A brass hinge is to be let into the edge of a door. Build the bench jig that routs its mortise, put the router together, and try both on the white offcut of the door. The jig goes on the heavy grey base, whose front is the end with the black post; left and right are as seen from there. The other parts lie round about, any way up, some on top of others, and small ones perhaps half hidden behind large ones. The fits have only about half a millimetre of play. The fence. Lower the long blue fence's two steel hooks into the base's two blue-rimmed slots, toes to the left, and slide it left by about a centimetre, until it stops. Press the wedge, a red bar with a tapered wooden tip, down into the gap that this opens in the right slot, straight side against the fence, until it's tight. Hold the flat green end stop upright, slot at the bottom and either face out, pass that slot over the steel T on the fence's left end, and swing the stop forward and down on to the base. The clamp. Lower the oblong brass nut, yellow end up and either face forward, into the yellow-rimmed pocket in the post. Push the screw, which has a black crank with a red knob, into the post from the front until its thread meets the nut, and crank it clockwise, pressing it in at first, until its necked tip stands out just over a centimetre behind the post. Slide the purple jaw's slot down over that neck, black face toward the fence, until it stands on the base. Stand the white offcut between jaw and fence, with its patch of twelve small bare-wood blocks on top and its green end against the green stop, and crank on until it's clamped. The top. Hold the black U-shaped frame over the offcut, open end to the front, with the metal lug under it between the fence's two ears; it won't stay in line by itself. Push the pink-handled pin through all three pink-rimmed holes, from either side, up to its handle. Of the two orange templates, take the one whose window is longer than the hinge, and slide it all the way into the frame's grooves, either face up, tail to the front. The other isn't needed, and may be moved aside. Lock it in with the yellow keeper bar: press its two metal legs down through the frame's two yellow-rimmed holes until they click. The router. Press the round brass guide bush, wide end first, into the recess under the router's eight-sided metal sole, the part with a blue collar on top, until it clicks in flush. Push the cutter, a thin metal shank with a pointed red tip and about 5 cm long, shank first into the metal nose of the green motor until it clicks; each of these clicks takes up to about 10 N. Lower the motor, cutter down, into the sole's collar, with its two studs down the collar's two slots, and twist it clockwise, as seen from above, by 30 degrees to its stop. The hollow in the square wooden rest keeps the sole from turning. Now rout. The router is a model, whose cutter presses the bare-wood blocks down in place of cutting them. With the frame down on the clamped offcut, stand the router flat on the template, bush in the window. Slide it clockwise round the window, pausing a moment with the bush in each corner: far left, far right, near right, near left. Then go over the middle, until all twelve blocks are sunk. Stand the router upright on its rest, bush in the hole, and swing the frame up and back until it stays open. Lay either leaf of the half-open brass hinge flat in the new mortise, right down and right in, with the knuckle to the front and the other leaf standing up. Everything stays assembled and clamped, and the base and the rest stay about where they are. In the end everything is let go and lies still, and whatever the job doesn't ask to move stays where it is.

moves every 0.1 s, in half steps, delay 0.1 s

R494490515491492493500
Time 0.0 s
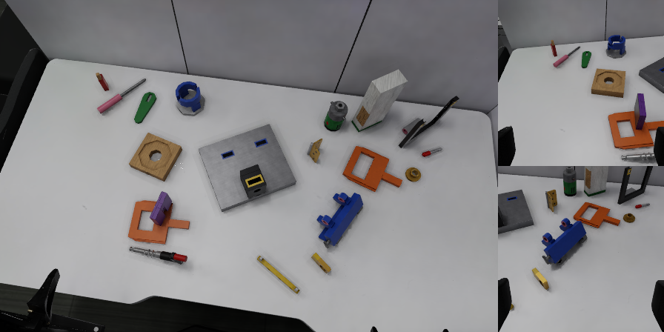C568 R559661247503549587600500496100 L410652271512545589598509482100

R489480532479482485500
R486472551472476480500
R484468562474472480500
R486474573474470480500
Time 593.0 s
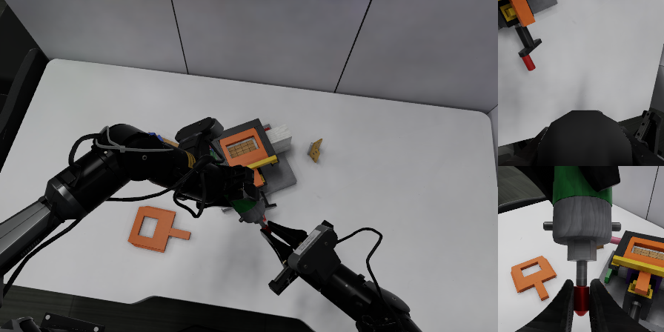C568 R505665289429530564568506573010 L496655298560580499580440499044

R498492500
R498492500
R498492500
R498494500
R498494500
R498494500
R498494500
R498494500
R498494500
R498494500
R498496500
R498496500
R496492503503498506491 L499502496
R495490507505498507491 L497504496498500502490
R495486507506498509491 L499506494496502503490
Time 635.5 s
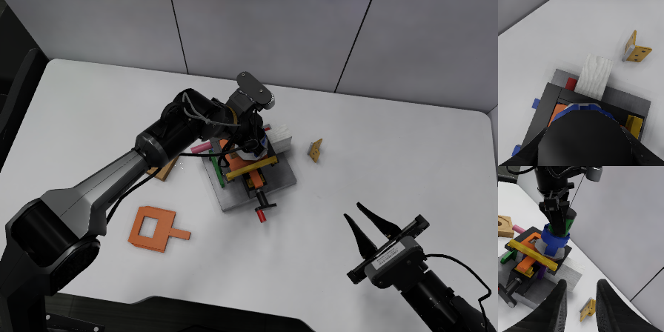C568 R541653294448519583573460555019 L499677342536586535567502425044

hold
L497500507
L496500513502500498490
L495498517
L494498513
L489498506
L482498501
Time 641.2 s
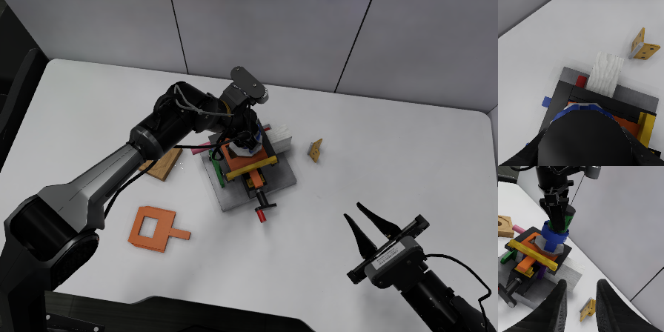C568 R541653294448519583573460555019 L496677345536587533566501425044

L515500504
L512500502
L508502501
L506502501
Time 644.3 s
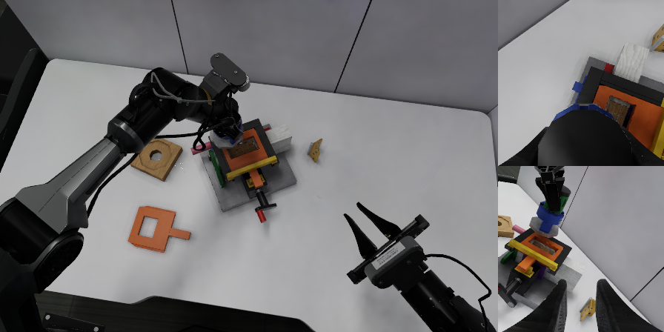C568 R541653294448519583573460555019 L484671347530588536570505428044

L434476515512494502490
L435482511512494500490
L427490510510490500490
L414496508510490500490
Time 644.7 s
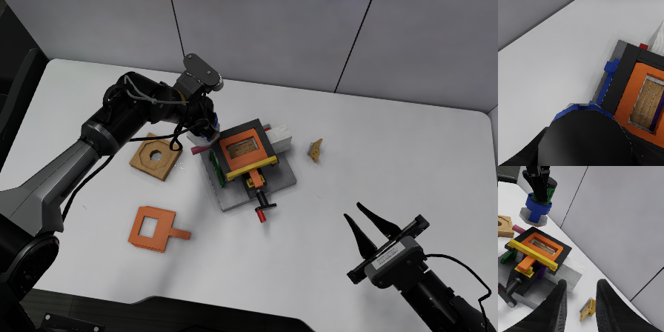C568 R541653294448519583573460555019 L473672349526588540572509432044

L435490509510492498490
L437496509507488495490
L436504507506482489490
L430514504504480487490
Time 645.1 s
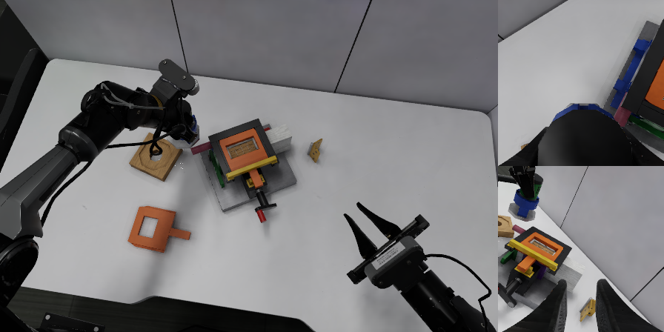C568 R541653294448519583573460555019 L462676349523588542577510436044

L444506505505484491490
L443506501505482491490
L437508498507480491490
L435510497506478489490
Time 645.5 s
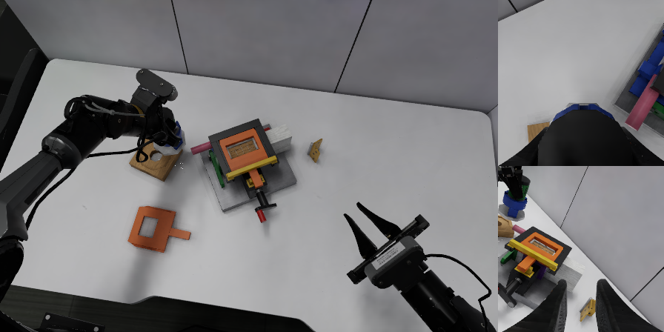C568 R541653294448519583573460555019 L452682348522588543583506445044

L443506499505482491490
L456506501507486493490
L468504501507490495490
L474504502507492495490
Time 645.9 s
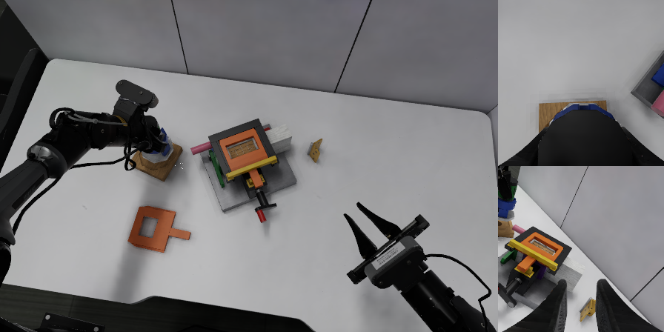C568 R541653294448519583573460555019 L444688346521587544588502453044

L478498504508492497490
L485498507508494497490
L489498508508496499490
L491498508506498499490
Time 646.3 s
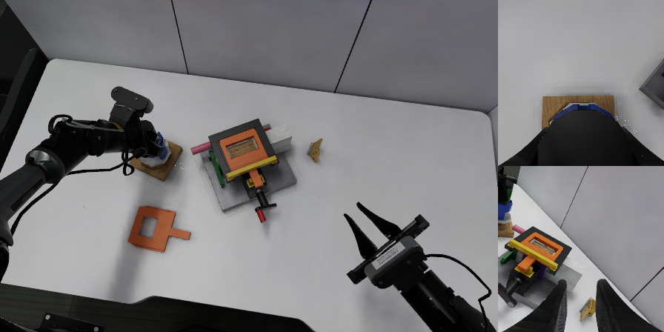C568 R541653294448519583573460555019 L441691346521587545590501456044

L493502507
L493506505
L493510505
L493506505
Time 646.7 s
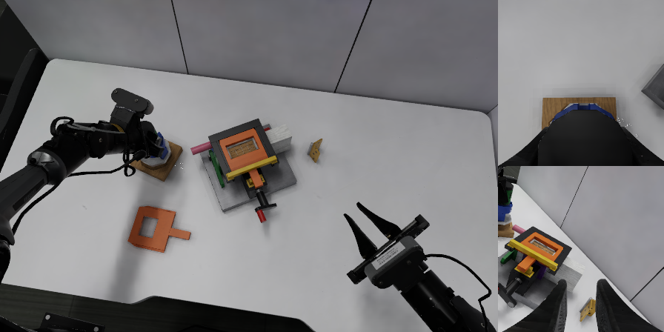C568 R541653294448519583573460555019 L441692346521586546590502456044

L493500505
L493494505
L493492505
L493492505
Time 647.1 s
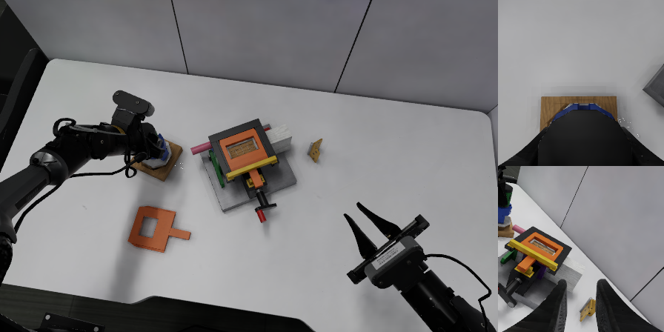C568 R541653294448519583573460555019 L441694346521586546590502456044

L493492505
L492492503
L494494503
L498494500
L500494500
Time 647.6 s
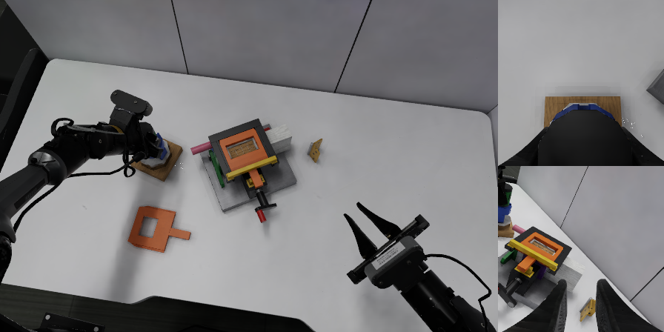C568 R541653294448519583573460555019 L440694346521586547590502456044

L500494500
L500494502
L500494502
hold
hold
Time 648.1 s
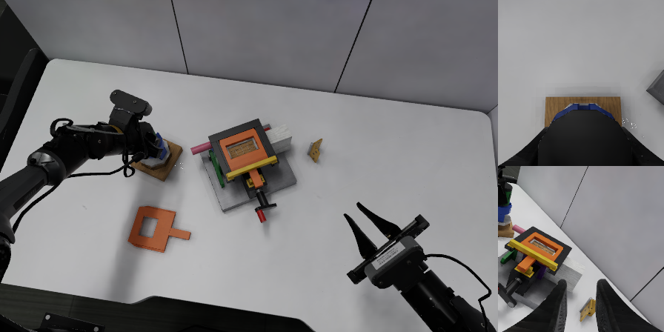C568 R541653294448519583573460555019 L440693346521586547590502456044

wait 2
L500504500
L500510500
L500512502
L500516500
L500518498
L499522496
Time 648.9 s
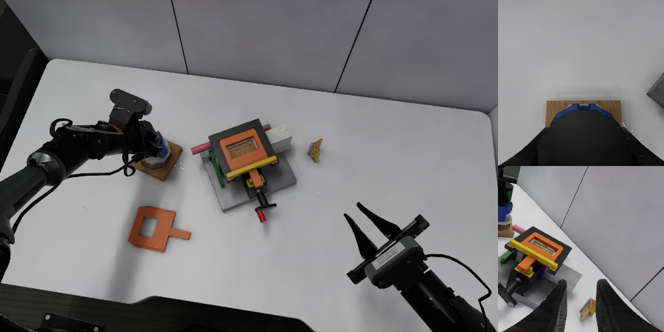C568 R541653294448519583573460555019 L441693347522585549590502456044

L499522496
L499522496
L499522496
L499520496
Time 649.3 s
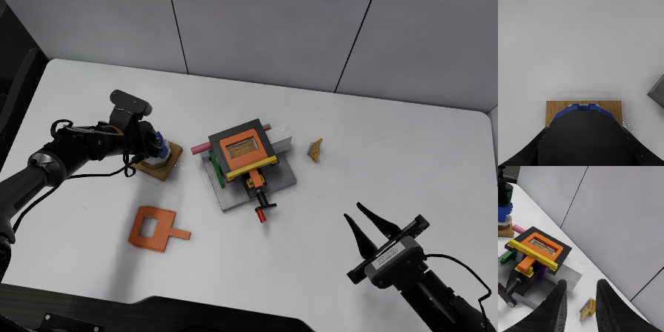C568 R541653294448519583573460555019 L441694347522584549590502456044

L499518496
L499518496
L499518496
L499514496
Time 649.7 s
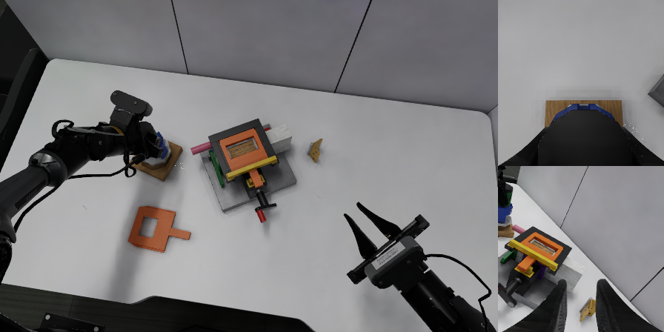C568 R541653294448519583573460555019 L441694347521585549590502456044

L499510496
hold
hold
hold
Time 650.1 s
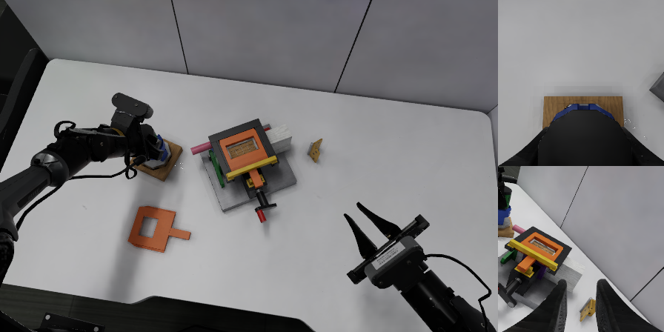C568 R541653294448519583573460555019 L440696346521585548590502456044

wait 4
L502500498502500500490
L504502497
L502502498
L502500500
L502500502
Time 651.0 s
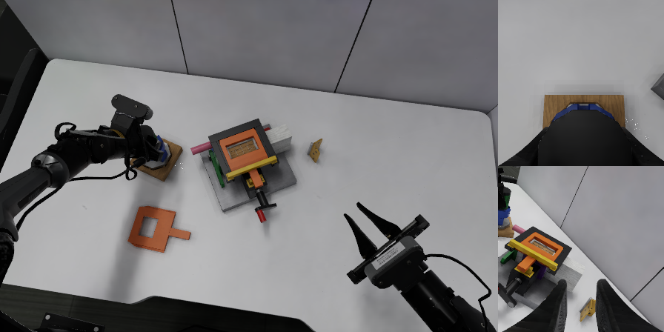C568 R541653294448519583573460555019 L440697346521585548590502457044

L502502502
hold
L502504500
L502504498
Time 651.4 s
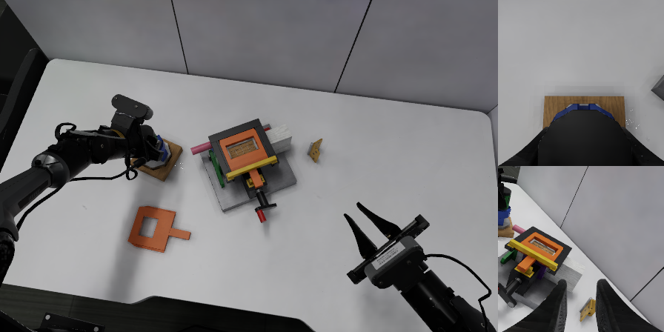C568 R541653294448519583573460555019 L440697346521585549590502457044

L502504500
L502504500
L502504500
L502504500
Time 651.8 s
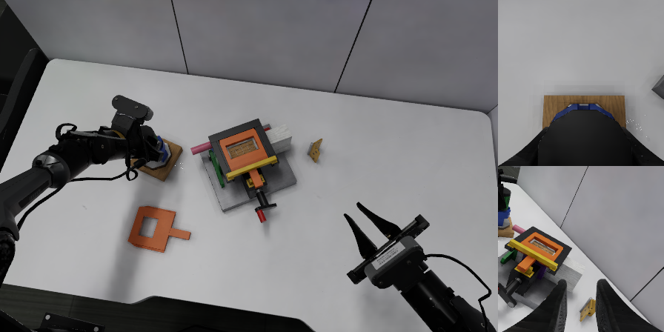C568 R541653294448519583573460555019 L440697346521585548590502457044

L502504500
hold
hold
hold
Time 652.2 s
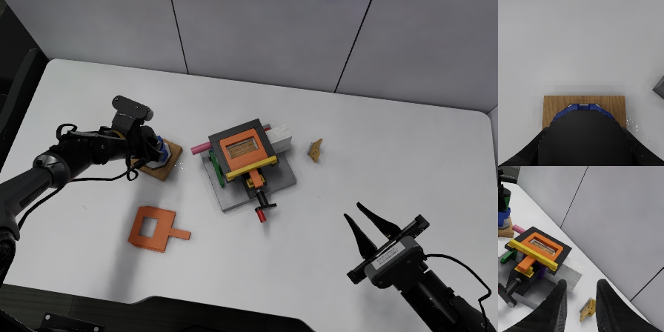C568 R541653294448519583573460555019 L440698346521585549590502457044

R491494528502506510519 L502504498
R481486556503510520519 L501506496
R481486570504512524510 L501508496
R479500579496516525500 L501506496
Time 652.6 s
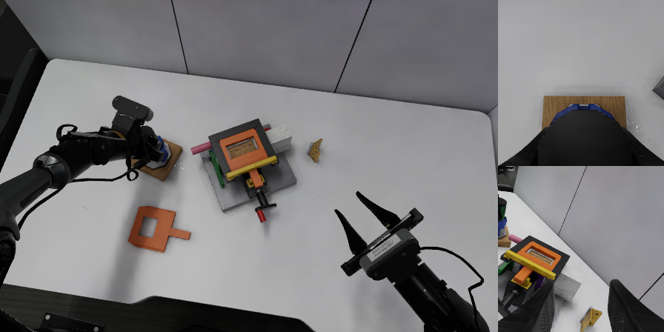C568 R538652298448515584576464553037 L440698346521585549590502457044

R473516578492518524500 L499506496
R471524570490518522500 L499506496
R468540560485518517500 L501506496
R460552551480516514500 L499504496
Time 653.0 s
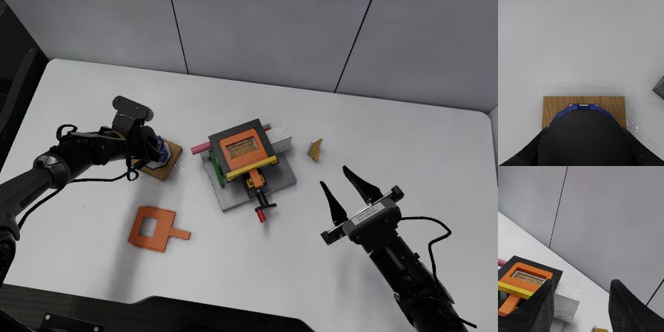C568 R533654310454511588585476548038 L440698346521585549590503457044

R453562546476516512500 L499502496
R469546532481512507500 L502502498
R467550522481510505500 L500502498498500500517
R460558517478508504500 L500502498498500500517
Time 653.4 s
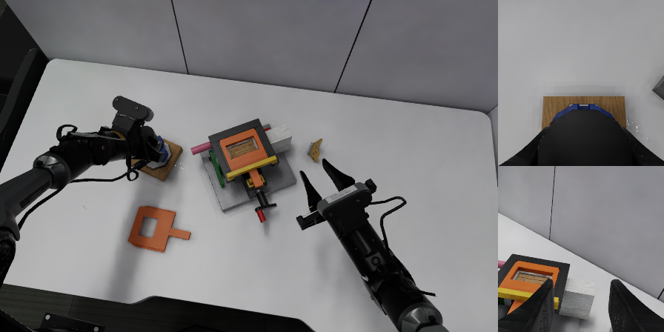C568 R527662316460518590589487543038 L440698346521584549590503457044

R448572515474508502500 L500502498498500500515
R463556510480508501500 L501504494
R464558502480506499500 L501504494
R457562497480506499500 L499504496
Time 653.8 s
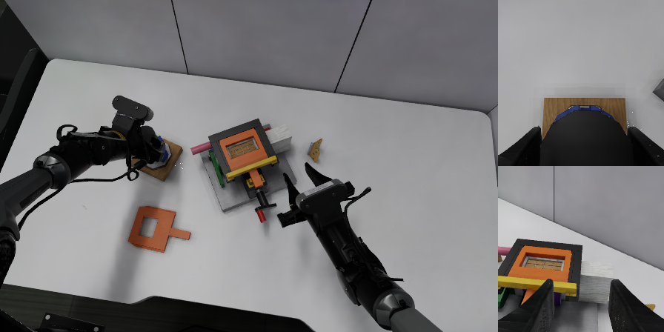C568 R520671318463528588591493540038 L440698347521584550590503457060

R448574493475504498500 L499504496
R463558494480504499500 L499504496
R463558488479504497500 L496494490
R458562481479502495500 L494484487
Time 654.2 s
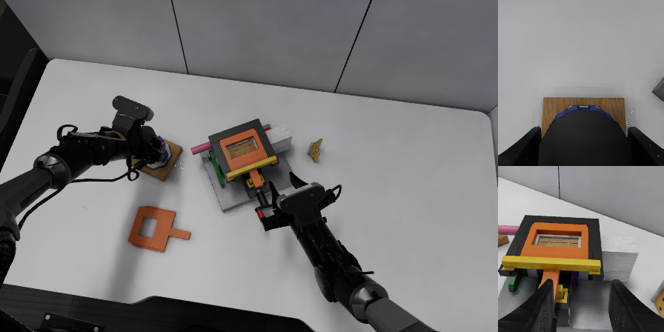C568 R513681317466539586592498538038 L441698347521584549590502457060

R451572474477502494500 L491476485
R462558480481502495500 L492478489
R480534489489502498500 L489472484
R491514497 L486466480
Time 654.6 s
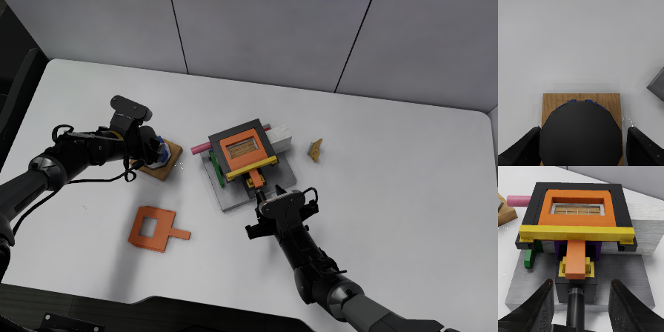C568 R507690313468548581593500537038 L440695345522585549590502456060

R496506499 L485460474
R494504499 L484458474
R494504499 L494452466499496494500
R494504499 L505448457500492490500
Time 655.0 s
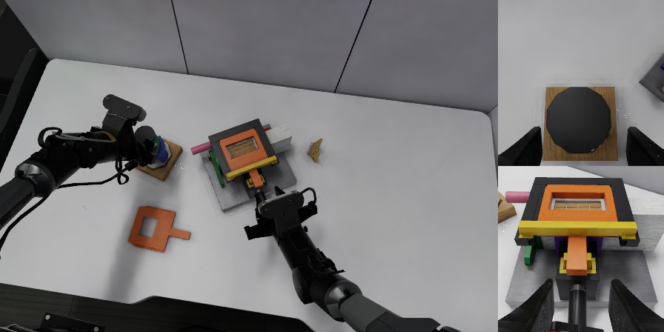C568 R507691313468549581593500536038 L439689341522585549590502456060

R496502499 L517444446501488482500
L526444439500484476500
L529450442500486476500
L530452440499484472500
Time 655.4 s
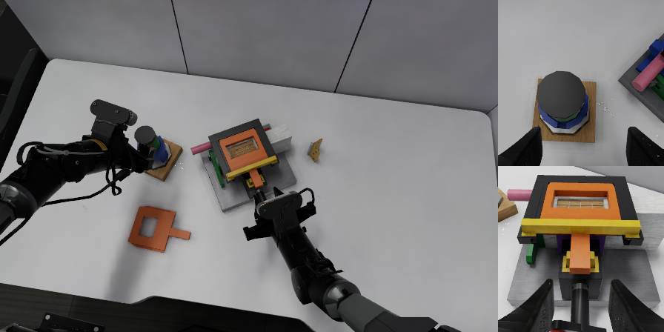C568 R506691313468550581593500537038 L441680333526582551592494462060

L529452434499484468500
L526458439499486470500
L526460437497486470500
L522462439497486470500
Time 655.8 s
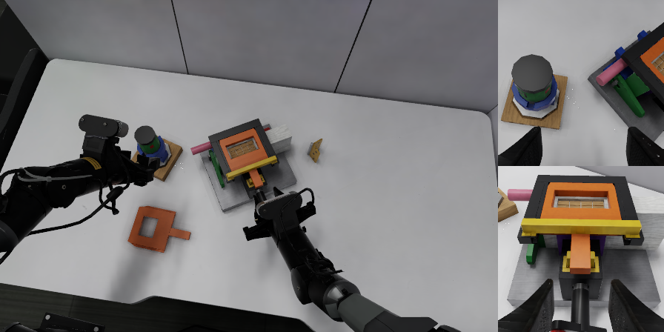C568 R506691313468550581593500537038 L446673323534577553593480469060

L521466442497488472500
L513476459497492480500
L510482466497494484500
L509484468497494484500
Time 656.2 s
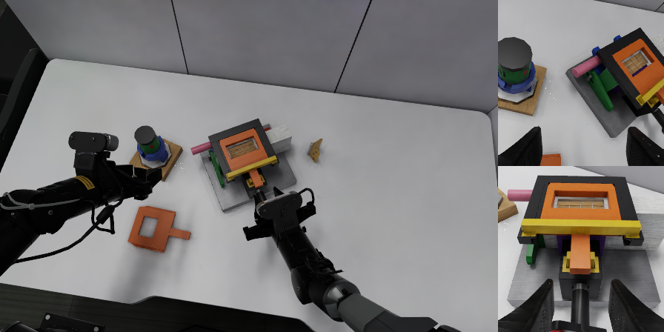C568 R506691313468549581593500537038 L449668315541573555591468475060

L508486466497494484500
L507488470498494486500
L506490477498496488500
L505490481498496490500
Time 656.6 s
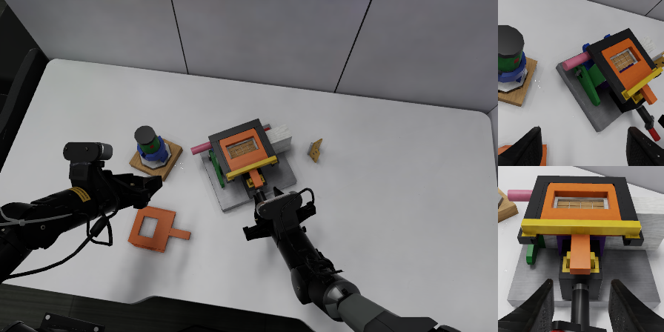C568 R506691313468549581593500537038 L450666311544571555590461478060

L505490481498496490500
L505490481498498490500
L505492483499498492500
L504494487499498494500
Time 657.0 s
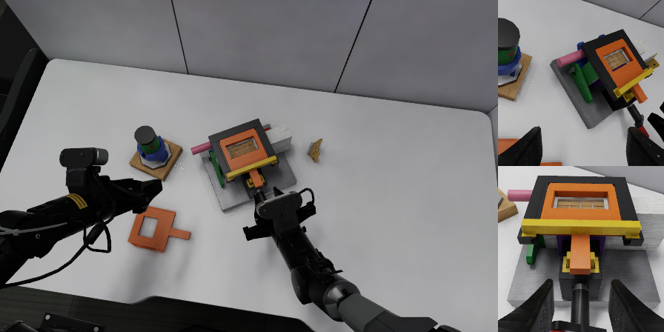C568 R506691313468549581593500537038 L451664308546569555588457480060

L503498491
L499498496
L499498496
hold
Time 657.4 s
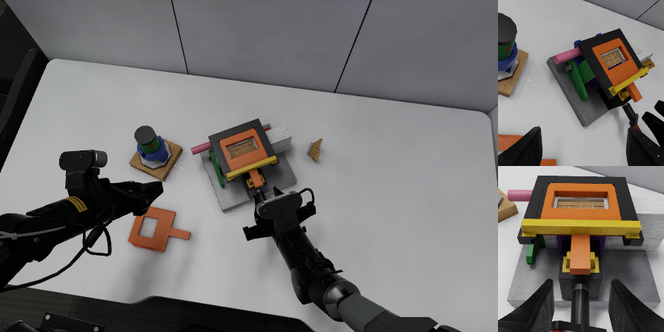C568 R506691313468549581593500537038 L451664307547569555587455482060

hold
hold
hold
hold
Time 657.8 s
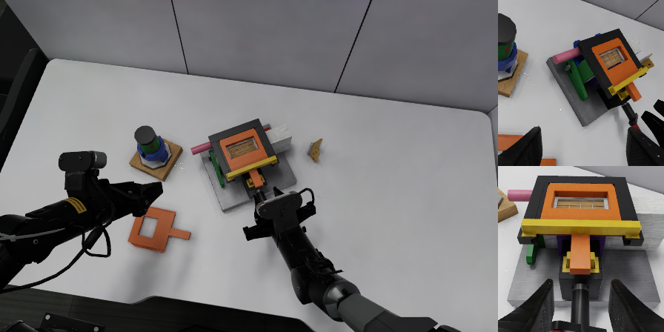C568 R506691313468549581593500537038 L451664307547569555587455481060

hold
R494508515
R492514526
R492512526
R493512521
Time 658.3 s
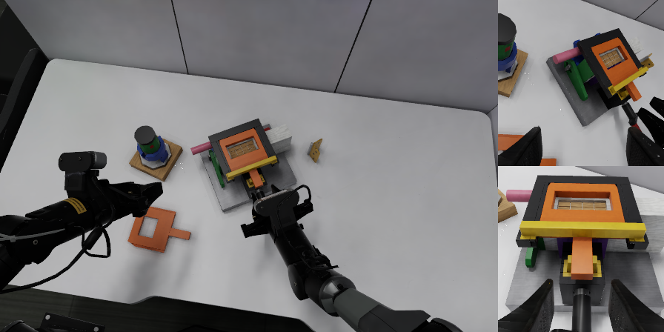C568 R505693315468550581593500537038 L451664307547569555587455481060

R495510521
R495512521
R497510521
R498506514
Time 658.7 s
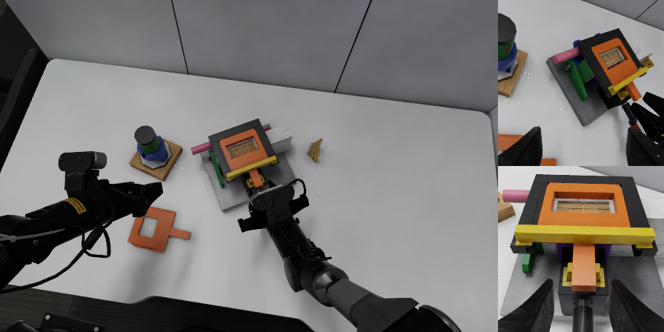C568 R504695318468550581593499537038 L451664307547569555587455481060

R498506514
R498506514
R500506514
R500506510
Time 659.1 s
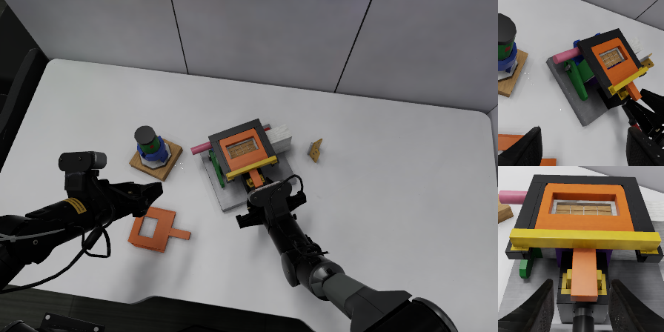C568 R503696320468550581593499537038 L451664307547569555587455481060

R501504508
R501502506
R503500506
R503500504
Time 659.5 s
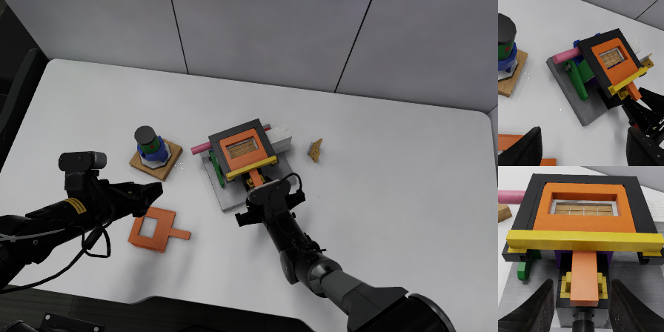C568 R502696321468550581593499537038 L451664307547569555587455481060

R505500503
R505502503
R502502502
R502500502
hold
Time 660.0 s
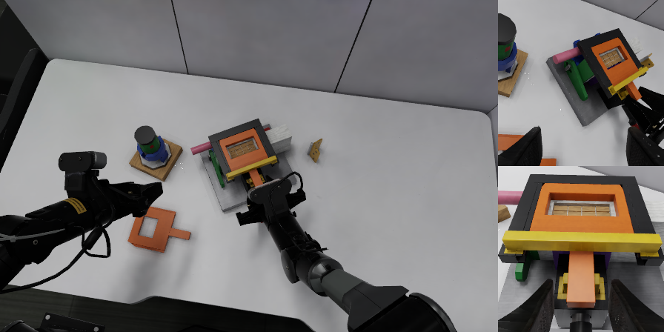C568 R503697321468550581593500537038 L451664307547569555587455481060

R500500500500500500495
R500500500500500500495
R500500500500500500495
R500500500500500500495
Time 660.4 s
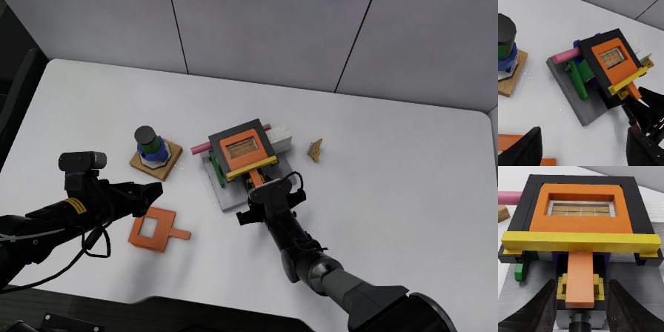C568 R503697322468549581593500537033 L451664307547569555587455481060

R500500500500500500495
R500500500500500500495
R500500500500500500495
R500500500500500500495
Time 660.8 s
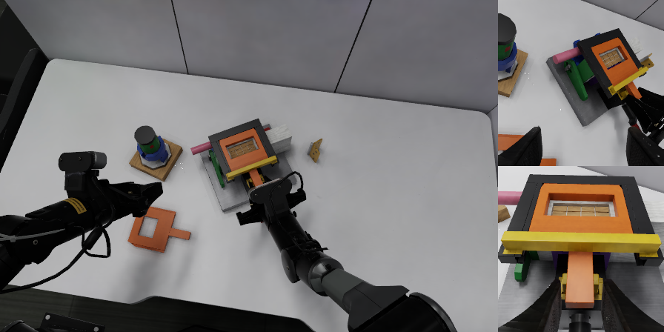C568 R503697322468549581593500537027 L451664307547569555587455481060

R500500500500500500495
R500500500500500500495
R500500500500500500495
R500500500500500500495
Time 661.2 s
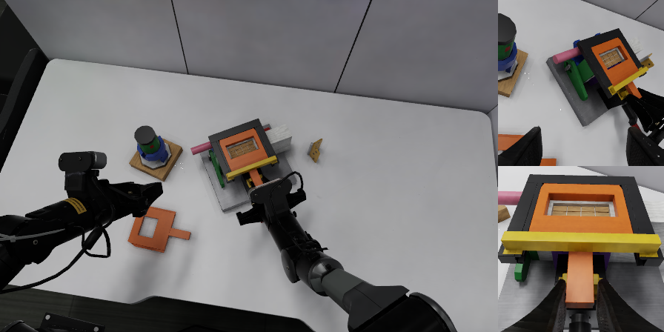C568 R503697322468549581593500537020 L451664307547569555587455481060

R500500500500500500495
R500500500500500500495
R500500500500500500495
R500500498500500500508
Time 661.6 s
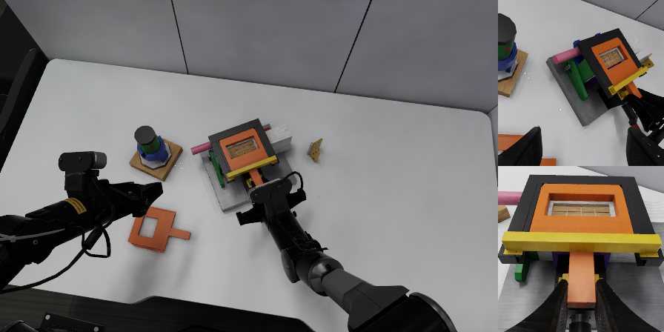C568 R503696322468549581593500537018 L451664307547569555587455481060

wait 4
R500496500
R500492502
R500482502502500500500
R499472504504500501500
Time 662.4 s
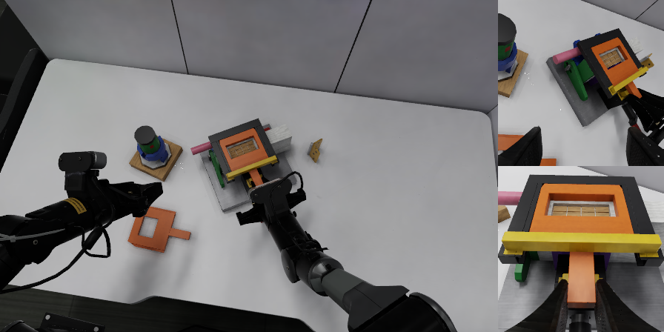C568 R503696322468550581593500537018 L451664307547569555587455481060

R497458509507500503500
R494444515509500505500
R494430523511500504500
R491420530513500506500
